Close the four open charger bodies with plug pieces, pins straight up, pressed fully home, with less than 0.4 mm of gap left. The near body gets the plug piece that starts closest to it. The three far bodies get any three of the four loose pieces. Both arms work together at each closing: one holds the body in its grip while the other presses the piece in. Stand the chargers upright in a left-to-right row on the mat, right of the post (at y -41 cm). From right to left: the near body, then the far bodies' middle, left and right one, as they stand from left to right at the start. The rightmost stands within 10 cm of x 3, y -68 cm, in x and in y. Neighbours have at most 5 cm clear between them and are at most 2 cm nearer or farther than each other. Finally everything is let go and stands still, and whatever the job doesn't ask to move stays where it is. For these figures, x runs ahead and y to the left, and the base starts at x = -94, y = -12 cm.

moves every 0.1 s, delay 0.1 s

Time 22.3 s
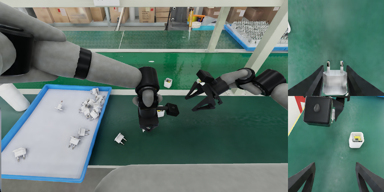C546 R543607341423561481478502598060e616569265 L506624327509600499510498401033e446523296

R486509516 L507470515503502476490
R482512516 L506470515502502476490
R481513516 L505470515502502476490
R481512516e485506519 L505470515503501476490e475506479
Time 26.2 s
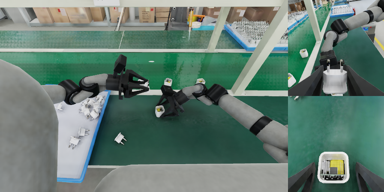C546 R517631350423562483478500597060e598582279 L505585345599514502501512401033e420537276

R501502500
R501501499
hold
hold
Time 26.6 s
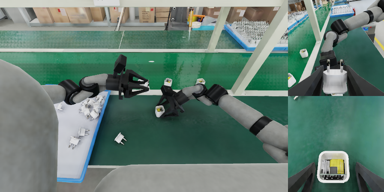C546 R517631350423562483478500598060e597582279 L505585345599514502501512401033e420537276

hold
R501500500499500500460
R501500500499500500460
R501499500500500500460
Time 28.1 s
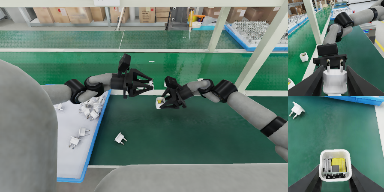C546 R517617351417555496490493599036e603580275 L509584346600510502501513401033e422540279

R511475497504508506490 L523506502499501492490
R507482496502505504490 L523505502499501491490
R504492497 L521505502500501493490
R502496499 L518506501500501496490
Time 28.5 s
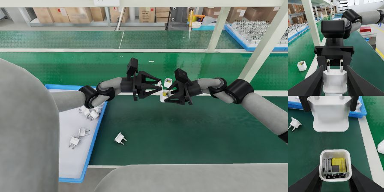C546 R521607351413548507501488599036e609579269 L518587348600499500501513401033e425548283

R500498500 L514505500
R500498500 L511503502
R500498500 L509504502
R500498500 L508504501
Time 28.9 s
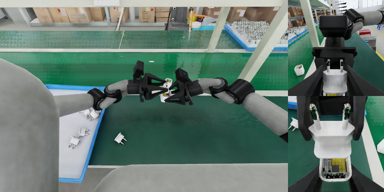C546 R521607351413548507501488599036e609579268 L523588348600496499500513401033e428552285

R500498500 L505503500
R500498500 L502502500
R500498500
hold
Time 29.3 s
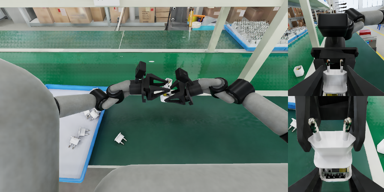C546 R521607351412548507501488599036e609578268 L524589348600496499500513401033e429553286

hold
hold
hold
hold
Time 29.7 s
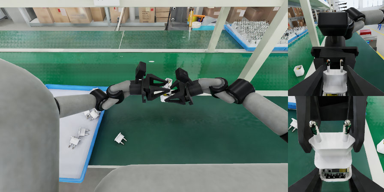C546 R521607351412548507501488599036e609578268 L524589348600496500500513401033e429553286

Le495512493
Le492524486
L501500496e492531482
L499506495e494533480
L498504497e497536478
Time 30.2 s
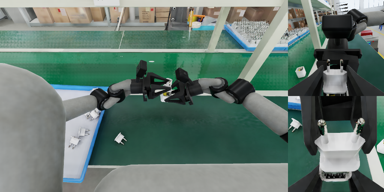C546 R521607351412548507501488599036e609578268 L525588350600495501501514401033e428562282

L499502497e500538477
L498504498e503541475
L497504498e507543474
L497500499e511543474
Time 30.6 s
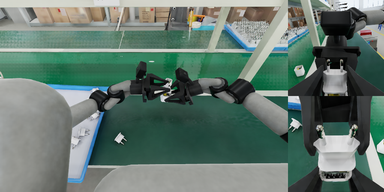C546 R521607351412548507501488599036e609578268 L525589349600495500500513401033e428573276

L495501501e515541475
L495502502e518540475
L495501501e522539476
L494500502e526538477
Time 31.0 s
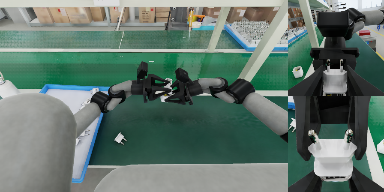C546 R521607351412548507501488599036e609578268 L526589348600495499499513401033e433585270

L494501502e529535478
L494502502
L494501502
L494501503
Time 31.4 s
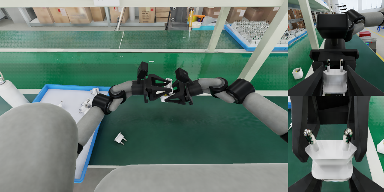C546 R521607351412548507501488599035e609578268 L526589348600494499500513401033e439594265

L496500502
hold
hold
L498499501
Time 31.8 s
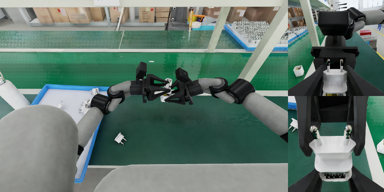C546 R521607351412548507501488599035e609578268 L524589348600496500500513401033e440596264

hold
hold
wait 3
L502502500
L503505501
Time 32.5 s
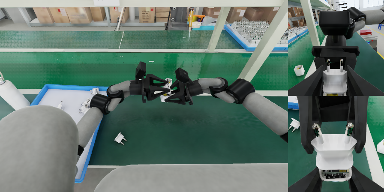C546 R521607351412548507501488599035e609578268 L524589349600496500501513401033e441596264

L504506501
L504507501
L505506499
L504504499
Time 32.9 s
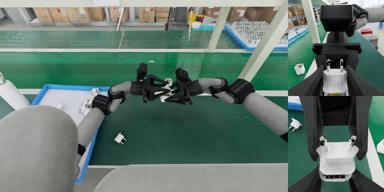C546 R521607351412548507501488599035e609578268 L525591350600496501501513401033e442597264

L502502499
L501501498
L502500498
L502500498
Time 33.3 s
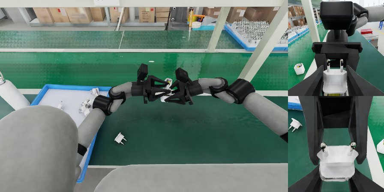C546 R521607351412548507501488599035e609578268 L525592350600496501501513401033e443597264

hold
hold
hold
L500501500
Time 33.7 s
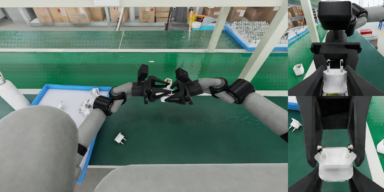C546 R521607351412548507501488599035e609578268 L526592349600496500501513401033e443597264

L499502500
L499503500
L499502499
L499503499
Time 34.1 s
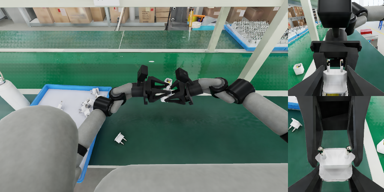C546 R521607351412548507501488599035e609578268 L525593349600496500501513401033e443597264

L499503500
L499504500
L500503500
L500503501
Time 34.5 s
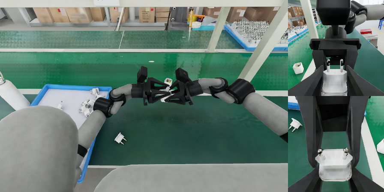C546 R521607351412548507501488599035e609578268 L525594349600496500501514401033e443597264

L500502501
L500502501
L500502500
hold
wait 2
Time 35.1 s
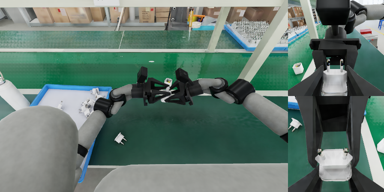C546 R521607351413548507502488599035e609578268 L525594349600495500500514401033e443597264

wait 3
L500499501
L501499502
L501499503
L502499504
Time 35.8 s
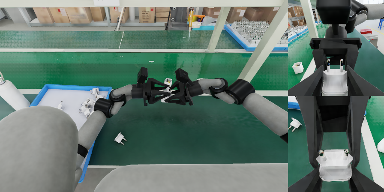C546 R521607351413548507502488599035e609579268 L525595349600495500501513401033e443598264

L502499504
L502500503
L500500501
R499498499 L498501499
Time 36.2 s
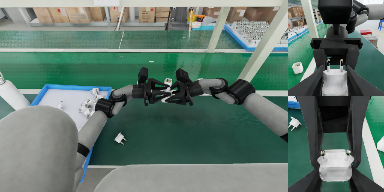C546 R522608351413548508502488599035e609578268 L526595350600495500501513401033e444598264

R499498499
R499498499
L499498501
L499498501
L500498501
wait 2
L500499500500501500527
L500498500499501500527
L500498501499500500523
R503503502 L500496500500500500506
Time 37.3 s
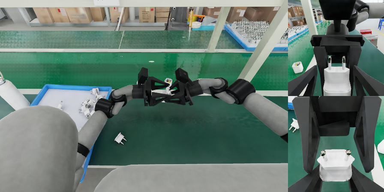C546 R521606350412548507501488599035e609578268 L526596350600495500501513401055e444598264

R510504504 L494497500
R517503506 L488498500
R531504511499505498490 L481497499500503503500
R543508514498510496490 L477495498500505506500
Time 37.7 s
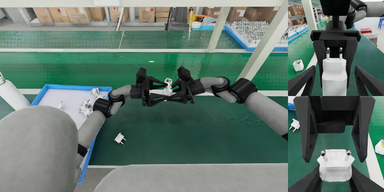C546 R524605352412547508502487599035e610577267 L523596350600497499500513401058e442597264

R556510515497515495490 L480496497501508512500
R565512515496519494490 L483494497502510517500
R570512513495521493490 L486494496503510519500
R569512509495520493490 L487497494503509520500
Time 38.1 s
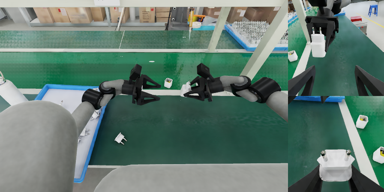C546 R546607359418552525522489597035e616572262 L515597348598515489487512402058e435590267

R569512506495520492490 L489500491502507520500
R569511504495520492490 L491501489501506520500
R569511501496520493490 L492501489501505520500
R568512498496519494490 L491501490502504521500e482464510
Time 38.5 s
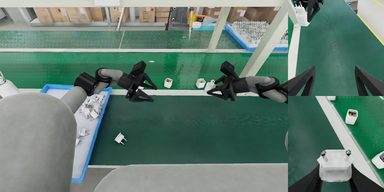C546 R573607363433559544547488588035e622565254 L511598345589543481475509404058e428579271

R570515495496519496490 L492502489502504521500e483463509
R569515493496519497490 L491502490503502521500
R568512492497519498490 L492501491503501521500
R568511492498518500490 L494502489502500521500
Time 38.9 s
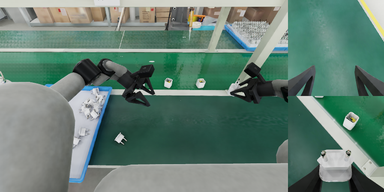C546 R600610363450564558567487573035e622567246 L508600341571568479469503405058e422567274

R569510491499518501490 L493502488503500521500
R570510490500519501490 L493502487503501520500e497465509
R569509489500518502490 L491504486503501520500e499464510
R570509488500518503490 L489502489505501521500
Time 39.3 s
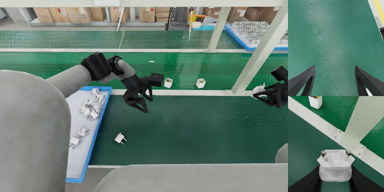C546 R626613361463563569583489554035e620572242 L505604335547586480468495405058e421557277

R570508487500519503490 L489501489506502521500
R568504489501519503490 L489504484504503520500
R568504488501519503490 L486505483505505518500e504464506
R568507486501519504490 L484505482506507518500e505460504
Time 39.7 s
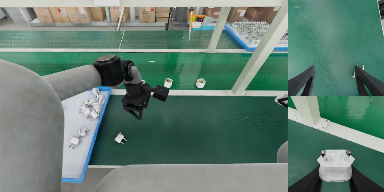C546 R654616356479561576595494531035e618574243 L499608329518597485466492406058e422547280

R564513482501519504490 L478504486508508517500
R562514479500519503490 L474506486509509516500
R548517481500515501490 L475509481509509514500
R535519484500512500490 L477509480509509512500e501471490
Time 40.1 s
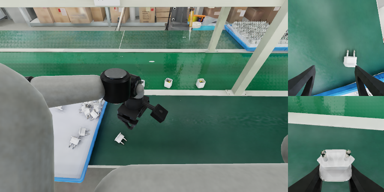C546 R679621349496560580600500506035e618574248 L491612321493600495456492411058e423535279

R517520491500506500490 L480508486510505509500e503474493
R508520495 L482507492511503508500
R503514499 L488508499510500506500
R503509499 L492514496505499505500
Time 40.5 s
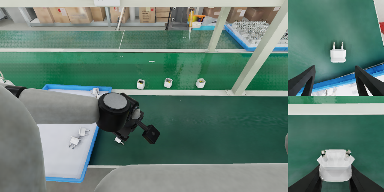C546 R685628346501559580600500498035e617575252 L483617316480598508450497414058e423528277

R502505499 L499511502504500502500
R501505498 L498510501
R501505497 L499505500e503497503
R501504497 L499503498e503496502
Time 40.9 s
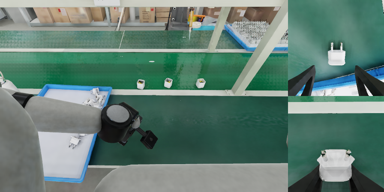C546 R686630347502559581600500498035e617575254 L481621316476596514450500413058e424530278

R501503497
R501502497 L500498502
R501502497
R501502497
R501501498
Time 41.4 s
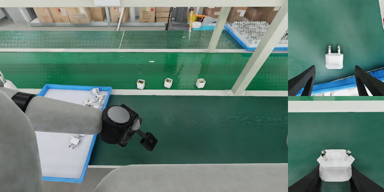C546 R686631346502559581600500498035e617575254 L481622315476596512450499413058e425530279

hold
hold
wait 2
R500499500500500500516
R500499500500500500516
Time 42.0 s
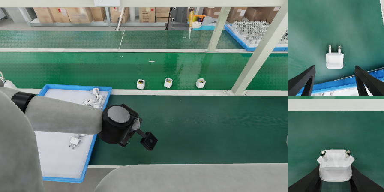C546 R686631346502559580600499498035e617575254 L481622315476596513450499413058e425530279

R500499500500500500515
R500498500
R499493492
R499489486
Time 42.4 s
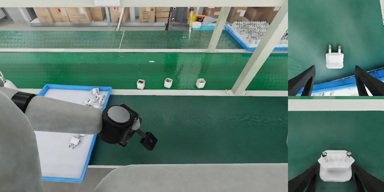C546 R686631345502559580600499498050e617576252 L481622315476596513450499413058e425530279

R495484472500496501500
R493477464500492501500
R475487474500482500500
R455503489501475500500
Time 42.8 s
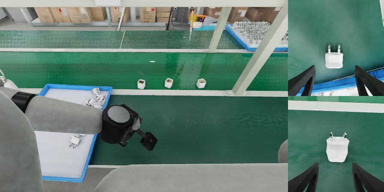C546 R685623335496558581600499506050e616578241 L481622315476596513450499413058e425530279

R444509505502472500500
R446508514503472499500
R444507522503472498500
R445503526503473497500
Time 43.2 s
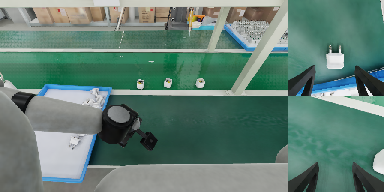C546 R666627335468556577592499539050e616578237 L481622315476596513450499413058e425530279

R445498529502473494500
R443496531502473493500
R444494532502475491500
R444495531501476491500
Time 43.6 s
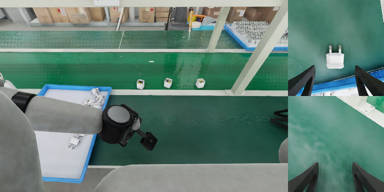C546 R639631345443558558568493573050e617577246 L481622315476596513450499413058e425530279

R444493532501479490500
R445491533501481490500
R445490534500484491500
R446491534499488492500
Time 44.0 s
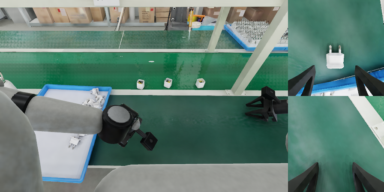C546 R616632356436567538541487590050e618573255 L481622315476596513450499413058e425530279

R444489536500492495500
R444488536500494497500
R444487536500497501500
R442485536501500504500
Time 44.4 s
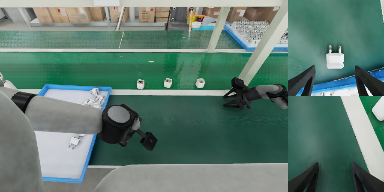C546 R594631368437572528529488595050e614573266 L481622315476596513450499413058e425530279

R442484535501504506500
R441483534500506508500
R442482533499508509500
R442481532499509510500
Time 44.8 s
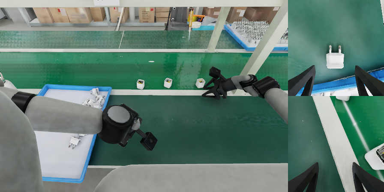C546 R571627381433567531536493593050e606577275 L481622315476596513450499413058e425530279

R442481529499510508500
R442482527499511507500
R452489522499508504500
R464497518499506501500
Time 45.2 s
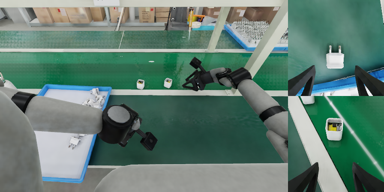C546 R552622390431562538549500587050e597581283 L481622315476596513450499413058e425530279

R479502513500504500500
R488508509
R496506504
R497501501
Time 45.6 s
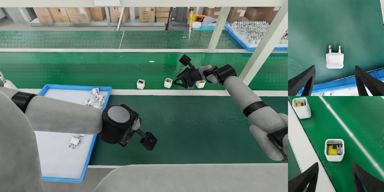C546 R541623396433561541553501585050e590582288 L481622315476596513450499413058e425530279

R499498501
R500498501
R500498501
R500498501
R499498501
hold
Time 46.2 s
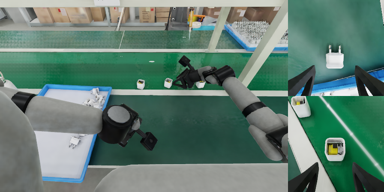C546 R541623396433561541553501585050e589582288 L481622315476596513450499413058e425530279

hold
hold
R495505503500500500513 L498506501
R490511505500500500513 L497513502
R486516507499500500507 L497518503
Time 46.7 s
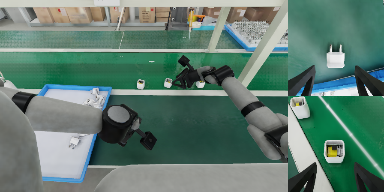C546 R540623396433561542553500585056e589582288 L480622316476596513450499413058e425530279

R485517508 L499521500
R487513508 L499517500
R488509507 L500514500
R492506505 L501510500
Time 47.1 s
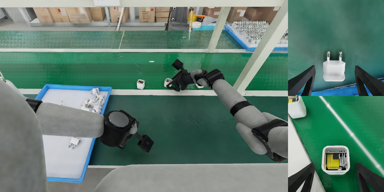C546 R534631399433561541553501585062e582582292 L478630316475596513452499412058e425534280

R495505504 L501508500
R498502502 L503503500
L503501500
L503500501
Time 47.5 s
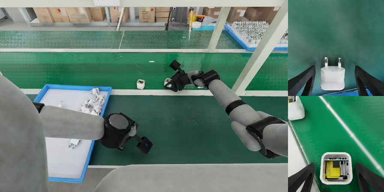C546 R532632401433561541553501585062e579582294 L477633316475596512452499412058e425536280

L503500501
L503500500
L503500500
L502499500
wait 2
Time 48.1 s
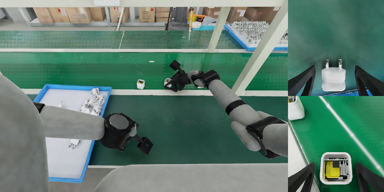C546 R532632401433561541553501585062e579582294 L478633316475596513451499413058e425536280

hold
hold
R501500500500500500460 L500499500500500499460
R501500500500500500460 L500500500500500500460
R501500500500500500460 L500500499499500500460
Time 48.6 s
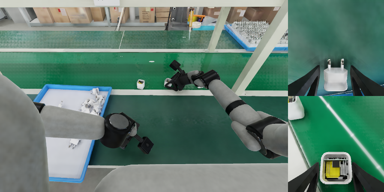C546 R532632401433561541553501585042e579582294 L478633317476596513450500413039e425536281

R500500500500500500466 L499500498499500500468
R500500500500500500466 L499499499500500500468
R500500500500500500466 L500499499500500500468
hold
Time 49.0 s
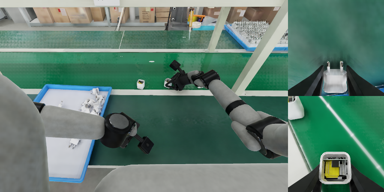C546 R532632401433561541553501585036e579582294 L478633317476596513450500413033e425536280

hold
L504491499498499498490
L508482499495499495490
L523474501491495490490
L532472503487490488490
R500490499500499500490 L542473505487485487490
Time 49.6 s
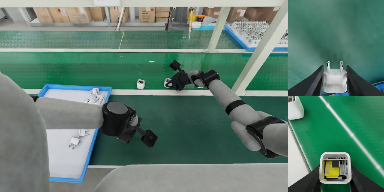C546 R532632401433561541553501585036e580582294 L484626318485599503456496410033e424535280

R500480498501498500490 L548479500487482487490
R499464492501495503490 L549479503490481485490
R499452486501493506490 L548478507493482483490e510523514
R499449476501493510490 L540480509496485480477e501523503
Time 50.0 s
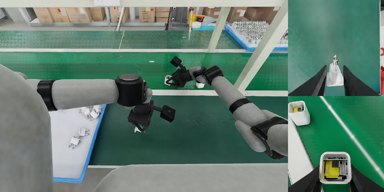C546 R531624399430560540549500587036e583582292 L502616321507599487479489403013e427543285

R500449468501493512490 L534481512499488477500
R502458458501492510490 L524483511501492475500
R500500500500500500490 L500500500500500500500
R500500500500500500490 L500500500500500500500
